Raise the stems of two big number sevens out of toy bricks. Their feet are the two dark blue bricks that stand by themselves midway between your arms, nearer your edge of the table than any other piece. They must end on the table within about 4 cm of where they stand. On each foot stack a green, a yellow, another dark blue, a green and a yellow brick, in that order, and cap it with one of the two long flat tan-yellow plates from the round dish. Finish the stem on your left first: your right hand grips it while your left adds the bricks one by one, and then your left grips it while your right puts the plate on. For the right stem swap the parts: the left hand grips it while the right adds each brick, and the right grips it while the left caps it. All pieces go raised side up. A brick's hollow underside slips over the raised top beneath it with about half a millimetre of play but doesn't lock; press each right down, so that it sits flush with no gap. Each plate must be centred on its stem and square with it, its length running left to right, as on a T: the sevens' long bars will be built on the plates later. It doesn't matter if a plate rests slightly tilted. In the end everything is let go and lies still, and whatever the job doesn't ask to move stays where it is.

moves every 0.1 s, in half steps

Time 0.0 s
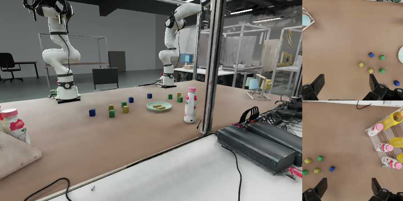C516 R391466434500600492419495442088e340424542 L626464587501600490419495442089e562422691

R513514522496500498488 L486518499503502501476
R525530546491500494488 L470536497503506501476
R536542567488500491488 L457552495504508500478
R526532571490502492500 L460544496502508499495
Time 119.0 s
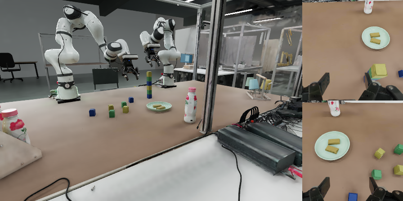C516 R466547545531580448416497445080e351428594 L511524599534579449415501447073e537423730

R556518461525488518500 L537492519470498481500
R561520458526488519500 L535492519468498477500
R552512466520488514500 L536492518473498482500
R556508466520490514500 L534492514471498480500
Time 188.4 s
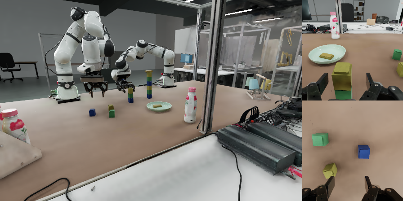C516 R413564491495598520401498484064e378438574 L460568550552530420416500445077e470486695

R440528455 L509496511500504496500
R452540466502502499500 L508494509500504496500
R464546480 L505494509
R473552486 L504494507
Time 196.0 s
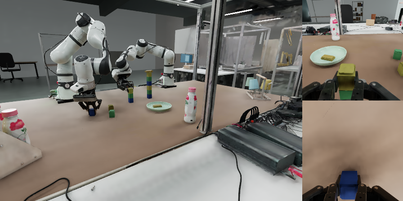C516 R406589484496598521401499486032e390450563 L461567551552530420415502447032e470485696

hold
R497500502
R496502500
R496472500 L501504502
R496440500500498500490 L501508502
R498412501500496500490 L501510502
R512404521502492499490 L501510502
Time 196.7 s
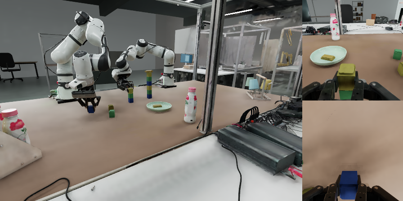C516 R406581483496598521401500484032e388447564 L461567551552530420416502447032e470485696

R525408541504490500490 L500510500
R531420551504492500490 L500510500
R540438562504492502490 L500510500
R544454569502494503490 L500510500
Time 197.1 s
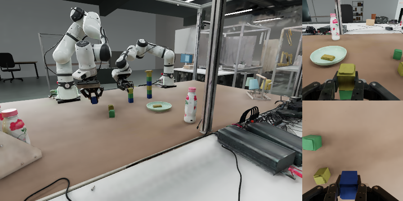C516 R411569490498597524403503477032e380439569 L461567551552530420416502446032e470485696

R549464573500494504490 L500510500
R550468575500492504490 L500510500
R549466573500492504490 L500510500
R550464571500492504490e474486542 L500510500
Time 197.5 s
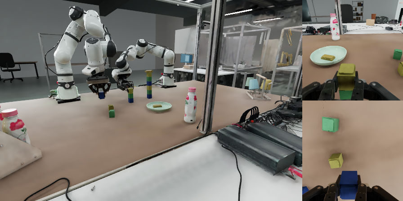C516 R419565502497597526404504471032e376436574 L461567551552530420416502446032e470485696

R551464569499494503490e474488539 L500508500
R553462568499494503490 L500508500
R553462568499494503490 L500508500
R555462567499492503490 L500508500
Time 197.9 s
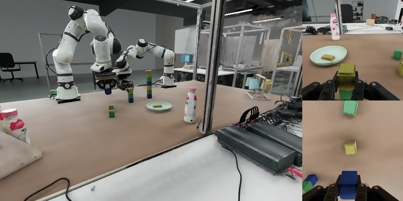C516 R427560514496596527406506466032e372434580 L461567551552530420416502446032e470485696

R558460565499492503490 L500508500
R561456566499492503490 L500508500
R563456565499494503490 L500508500
R563456565499494503490 L500508500
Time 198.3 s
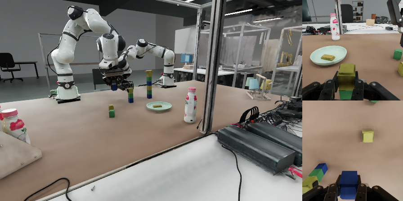C516 R435556525495595529408508461032e369433583 L461567551552530420416502446032e470485696

R563458565498494504490 L500508500
R564464567497492502490 L500508500
R565470568497492502490 L500508500
R567476572497492502490 L500508500
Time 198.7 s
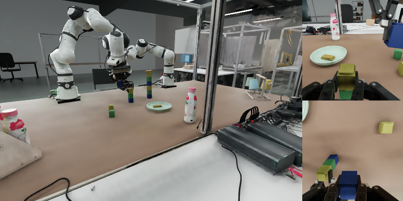C516 R443552536495595530411509456032e367432585 L461567551552530420416502446032e470485696

R567484572499492503490 L500508500
R565490566499494503490 L500508500
R560494557498496501490 L500508500
R556498546498498501490 L500508500
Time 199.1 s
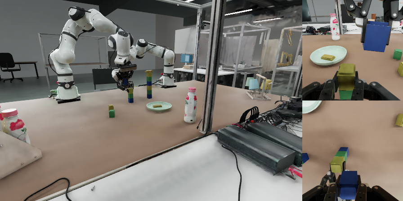C516 R450551547493595531414510450032e368433587 L461567551552530420416502446032e470485696

R546500533 L500508500
R538510521 L500508500
R533518513497504502490 L500508500
R530524507497504502490 L500508500
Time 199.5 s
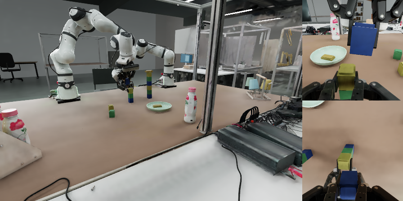C516 R453551551493594532415511449032e368433587 L461567551552530420416502446032e470485696

R531526505495504503490 L500508500
R532528502494504501490 L500508500
R532530499492504502490 L500508500
R531530498492502502490 L500508500
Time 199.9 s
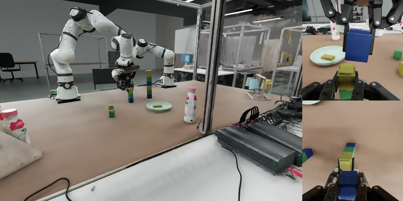C516 R453553553492594534415511449032e369434587 L461567551552530420416502446032e470485696

R530528496491502501490 L500508500
R529524494491502501490 L500508500
R528520492491502501490e530532531 L500508500
R529518490493502500490 L500508500
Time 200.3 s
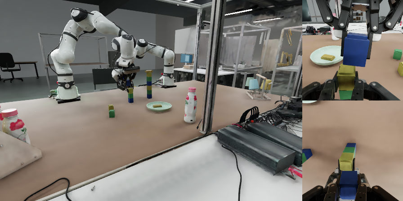C516 R454554554492594534414511449032e370435588 L461567551552530420416502446032e470485696

R528516488493502500490 L500508500
R526514489491502501490 L500508500
R523514488491500501490 L500508500
R520514490492500502490 L500508500
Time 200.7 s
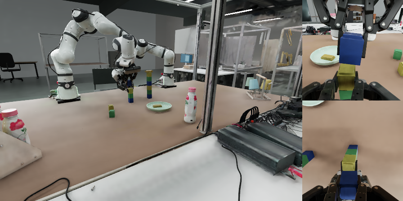C516 R456555553493594532414511450032e372436589 L461567551552530420416502446032e470485696

R511514491494500501490 L500508500
R503512493 L500508500
R498508497 L500508500
L500508500
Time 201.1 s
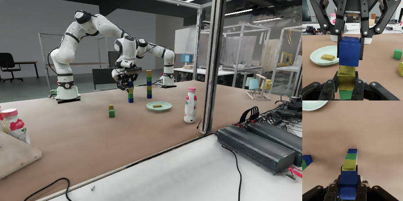C516 R457557552492595529414508450032e374439592 L461567551552530420416502446032e470485696

R498496504 L500508500
R499492503 L500508500
R500492504 L500508500
R499494505 L500508500
R499494505 L500508500
R499494505 L500508500
R499494505 L500508500
R499496505 L500508500
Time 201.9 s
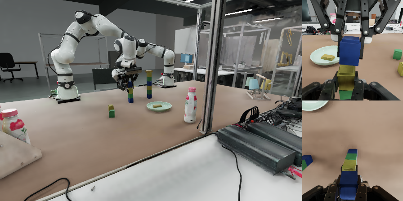C516 R458557552492595530414509449032e374439592 L461567551552530420416502446032e470485696

R498496504 L500508500
R498500504 L500508500
R495502503 L500508500
R494504501 L500508500
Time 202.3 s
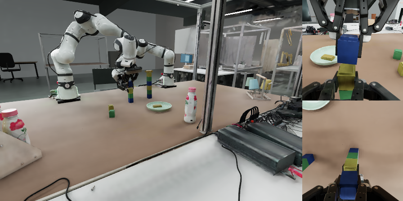C516 R458556552493595531414510450032e374439591 L461567551552530420416502446032e470485696

R493504500 L500508500
R496504500 L500508500
L500508500
L500508500
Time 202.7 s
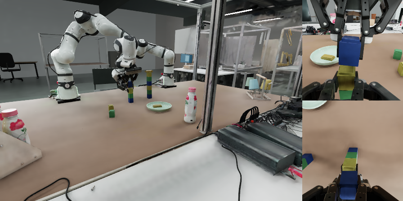C516 R457556553492595531414509450032e374439591 L461567551552530420416502446032e470485696

L500508500
L500508500
L500508500
R501506497 L500508500
R501512497498498501490 L500508500
R502514496 L500508500
R504518495 L500508500
R505522492498498504490 L500508500
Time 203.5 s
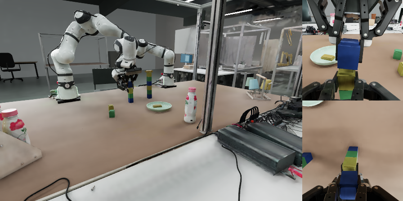C516 R457557554491595531414509449032e374439591 L461567551552530420416502446032e470485696

R507520489 L500508500
R508516486 L500508500
R510512485 L500508500
R510510485 L500508500
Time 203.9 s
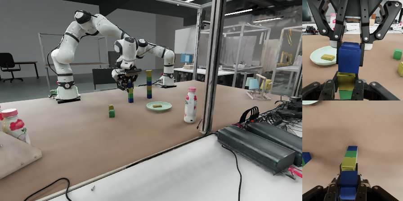C516 R456558554491594532414509449032e375439591 L461567551552530420416502446032e470485696

R511510487 L500508500
R511510487 L500508500
R509510488 L500508500
R505508492 L500508500
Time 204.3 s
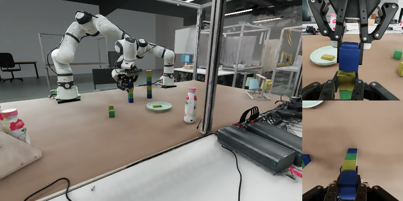C516 R457559552490595530415508449032e376440591 L461567551552530420416502446032e470485696

R502504496 L500508500
L500508500
L500508500
R498498504 L500508500
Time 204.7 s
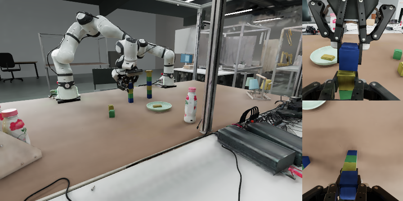C516 R458560552490595529415507448032e377441592 L461567551552530420416502446032e470485696

R498498504 L500508500
R498498504 L500508500
R497498502 L500508500
L500508500
L500508500
R491502505498500497490 L500508500
R487506510497498495490 L500508500
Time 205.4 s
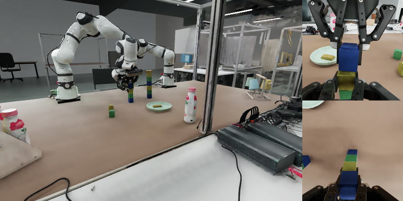C516 R458560552490595530415507448032e377441592 L461567551552530420416502446032e470485696

R483506515497498495490 L500508500
R481506519497498495490 L500508500
R483506518 L500508500
R484506519 L500508500
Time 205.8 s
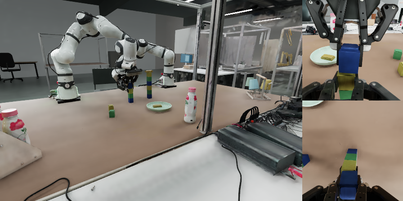C516 R457560553491595528415507447032e375441593 L461567551552530420416502446032e470485696

R491506520 L500508500
R496504521 L500508500
R503504521 L500508500
R509504523 L500508500
R511504522 L500508500
R513504522 L500508500
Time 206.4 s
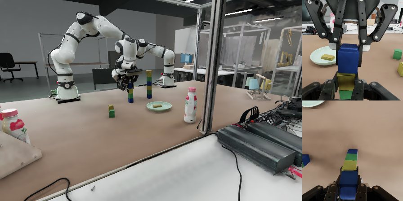C516 R457560553491596528415508447032e375441594 L461567551552530420416502446032e470485696

R518504522 L500508500
R513504522 L500508500
R508504521 L500508500
R505508520 L500508500
R501510518 L500508500
R501510518 L500508500
R501510518 L500508500
R501510518 L500508500
R501510518 L500508500
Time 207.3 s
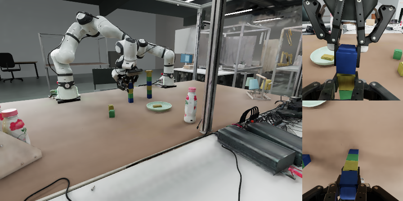C516 R458560554491596528416508447032e375441594 L461567551552530420416502446032e470485696

R501508518 L500508500
R501508518 L500508500
R501508518 L500508500
R501508518 L500508500
R501508518 L500508500
R501508518 L500508500
R501508518 L500508500
R501508518 L500508500
R501508518 L500508500
R504512514499504498490 L500508500
R503516510499506498490 L500508500
R503516512493506500490 L500508500
R503516512489506502490 L500508500
R502516511485506502490 L500508500
R502516511480506502490 L500508500
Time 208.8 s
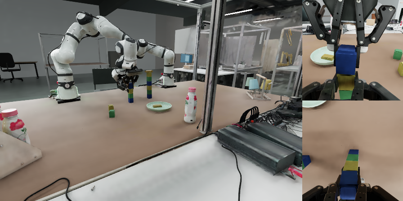C516 R458560554491596527415507448032e375441594 L461567551552530420416501446032e470485696

R500514507477504505490 L500508500
R500514504475504506490 L500508500
R499510503480504505490 L500508500
R498508501485502502490 L500508500
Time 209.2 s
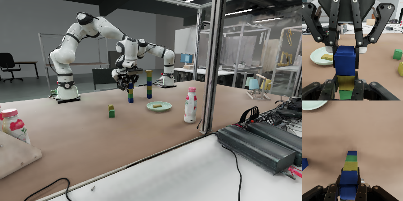C516 R458561554490597520415502448032e374442597 L461567551552530420416501446032e470485696

R497506499489502502540 L500508500
R497506499489502502540 L500508500
R499504498491502501540 L500508500
R498504497491504501532 L500508500
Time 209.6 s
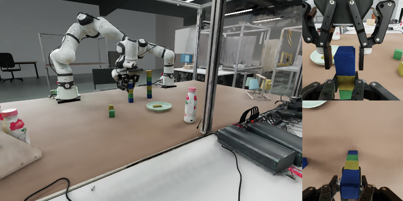C516 R458561555490598519415502447058e374442598 L461567551552530420416501446032e470485696

R501480483491504501519 L500508500
R505458474491506501507 L500508500
R511428463491506501500 L500508500
R513406459492504502500 L500508500
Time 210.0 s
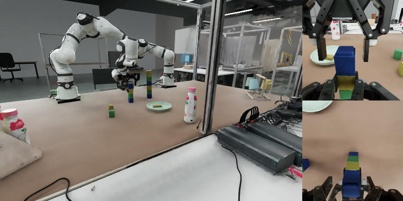C516 R460558553491598518415502448072e374442598 L461567551552530420416501446032e470485696

R509408464495504503500 L500508500
R497424448496508505500 L500508500499500498540
R483442426498512504500 L500508500499500498540
R476458421499514505500 L500508500499500498540
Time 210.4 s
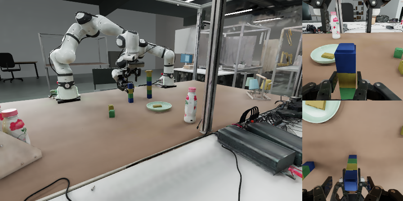C516 R461550547492598517414501450072e373441596 L461570552552531420416502446050e470485696

R468476412499516505500 L500498496496502498534
R466488409500516504500 L497480490495502499520
R462496406500516504500 L496474489493502500507
R458504404500514504492 L495476491495502499500
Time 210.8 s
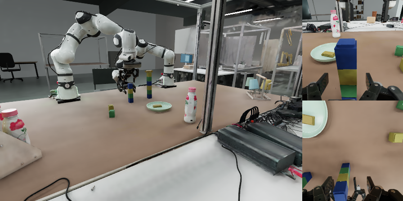C516 R458549534493598518409501458072e376441592 L461570552552531420416502446077e470485696

R456512405500514504492 L497482495
R456518405500514504492 L497490499
R459522405499512503500 L499486503
R463524403498512504500 L499478503
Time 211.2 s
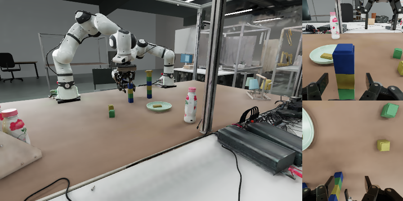C516 R453552521493598520406500465064e379441586 L460568551551530420416501446077e470485696

R464526402497512502500 L501472502
R468528400497514502500 L504468502499502498500
R471530398496514500500 L507466503
R476530398496514500500 L509468506503504498500
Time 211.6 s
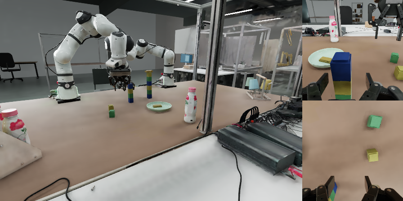C516 R447557509494597522404500472064e383443580 L459563550551528418415500447077e470485697

R478528394494514501500e544540464 L511468510
R480526393494512501500e543542460 L514468512505502497500
R480526393494512501500 L515468514506502499500
R478532399495512503500 L517478516506502499500
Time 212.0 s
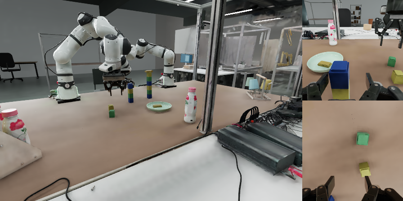C516 R443562495496598521402500480064e389448574 L458559549549527417414499448077e470484698

R479534403498514504500 L517486516509500499500
R480534409498514504500 L518494517509500499500
R485524429498510504500 L517498516509500499500
R492526449 L518498515509500499500
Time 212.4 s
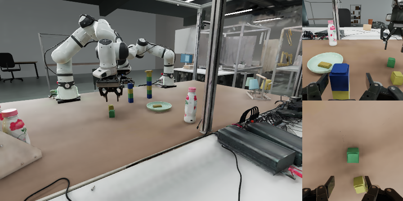C516 R439569484497598522401499487064e393453567 L458558549549527417414499449077e471483699

R498526466 L517498516508500498500
R502526476 L514500515507500500500
R502524476 L506500513505500501500
R500518472 L501500509
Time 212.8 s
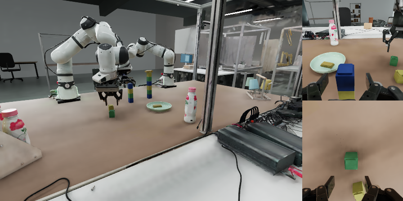C516 R439574483496597523401499488064e395457565 L460558551550529418414502449077e471480699

R500512469 L498500504
R502508468 L497500499
R503506470495500499500
R503508470495500499500 L500500496
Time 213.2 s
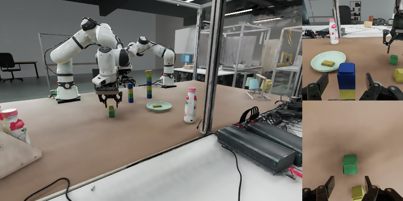C516 R438578483496597523401498488064e397459564 L460558552549530418414501449077e472478699

R503506470495500499500 L500500496
R502502473495498499500 L500500496
R502496473495498499500 L500500496
R503492475493498500500 L500500496
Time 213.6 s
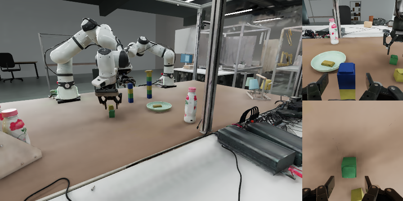C516 R438579482496597524401498488064e397460563 L460558552549530418414502449077e472478699

R506488475493500500500 L500500496
R506488475493500500500 L500500496
R504488476495500499500 L500500496
R502490480 L500500496
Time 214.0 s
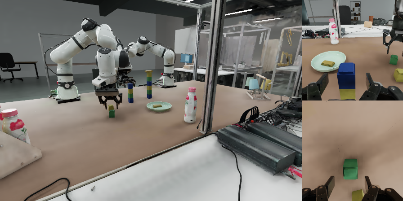C516 R439579480496597522401499488064e397460563 L460558552549530418414502449077e472478699

R499492487 L500500496
R498494492 L500500496
R496496498 L500498496
L497496495
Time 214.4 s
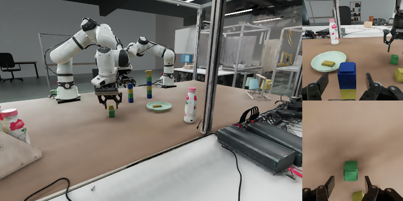C516 R439578479497598521401499489064e397460562 L461558552550530418414502449077e472479699

L497496495
L495496496
L496498498
hold
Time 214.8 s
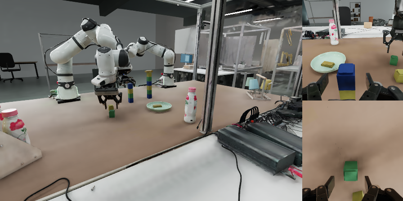C516 R439578479497598521401499489064e397460562 L460558551549529418414502449077e471479699

hold
hold
hold
hold
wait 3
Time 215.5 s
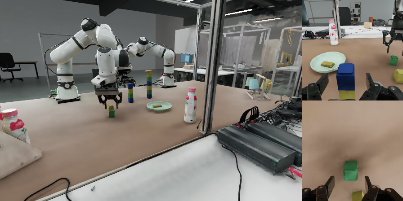C516 R439578479496598521401499488064e397460563 L460558551549529418414501449077e471479699

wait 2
R497518502500498500500 L500500500501498502500
R498532504 L500502500501496502500
R498544504 L501502502501494502500
R502544503 L502502503502494499500
R505542501 L503506505503494501500
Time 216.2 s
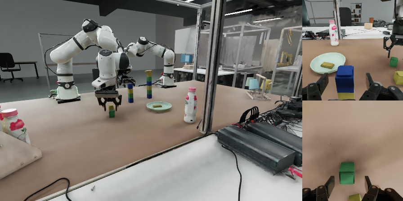C516 R437582480493598521401496487064e399462563 L460557550550528418415501448077e471479699

R511534498 L501508506
R512530497500500493500 L501508506
R517528497501500490500 L501506506
R517526497501502490500 L501504506
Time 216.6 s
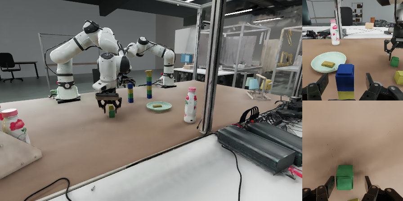C516 R436586480491598520401494486064e400464563 L460558551551529419415501447077e471479698

R517524497503502489500 L502502503
R517520497503502489500
R519516496503502489500
R519512496501502490500
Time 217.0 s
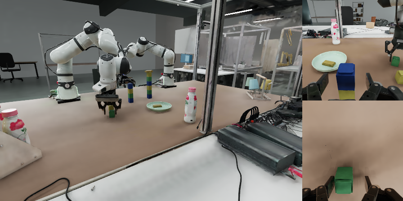C516 R436588480492598520401495485064e400465563 L461558551552529420416501446077e471479698

R519510496501502490500
R520510498502502492500
R520510498502502492500
R515508498502502492484 L500500500500500500478
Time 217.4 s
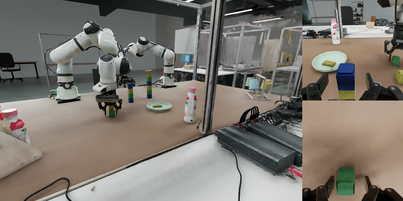C516 R437589480494598520401497486064e400465562 L461558551552529420416502446076e471479698

R511506496501502495484 L502500499500500500478
R508502498501502497460 L502500499500500500460
R506500499502500499460 L502500499500500500460
R507498500500500500460 L500500500500500500460
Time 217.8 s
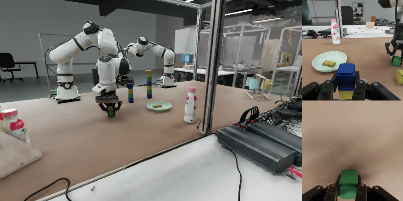C516 R438589479496598521401499487032e400465561 L461558551552529420416502446034e471479698

R505498501500500500468 L500500500500500500464
R501498502500500500468 L500500500500500500469
R498500501500500500468 L500500500500500500469
L500500500500500500469
hold
R497470502 L500502500
R497440502502498499490 L500506500
